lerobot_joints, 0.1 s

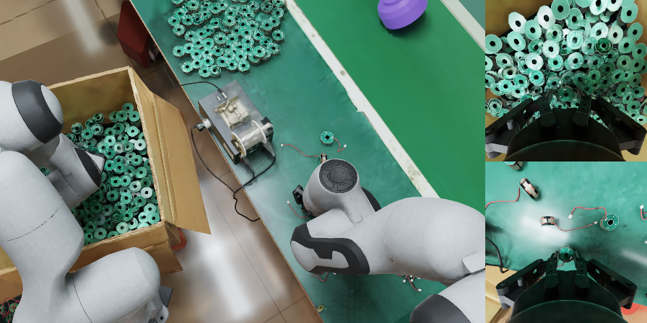R joints 25 8 12 -156 -6 164 25, 315 -68 45, 0 0 -100, -47 -88 0, 32. L joints 42 44 -3 -144 -14 188 96, 300 570 -133, 1 0 -100, -100 -4 -1, 55. Camera 31 42 1192, 31 8 -95, 24 -97 0
{"right_j1.pos": 24.6, "right_j2.pos": 7.9, "right_j3.pos": 11.8, "right_j4.pos": -156.4, "right_j5.pos": -5.6, "right_j6.pos": 164.0, "right_j7.pos": 24.8, "right_grip.pos": 38, "left_j1.pos": 41.5, "left_j2.pos": 43.8, "left_j3.pos": -3.1, "left_j4.pos": -143.8, "left_j5.pos": -14.1, "left_j6.pos": 188.1, "left_j7.pos": 95.9, "left_grip.pos": 64}

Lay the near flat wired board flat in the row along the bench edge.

{"right_j1.pos": 24.9, "right_j2.pos": 5.7, "right_j3.pos": 14.0, "right_j4.pos": -157.6, "right_j5.pos": -4.8, "right_j6.pos": 163.1, "right_j7.pos": 23.4, "right_grip.pos": 0, "left_j1.pos": 39.5, "left_j2.pos": 33.4, "left_j3.pos": -1.5, "left_j4.pos": -149.2, "left_j5.pos": -14.5, "left_j6.pos": 182.7, "left_j7.pos": 95.4, "left_grip.pos": 65}
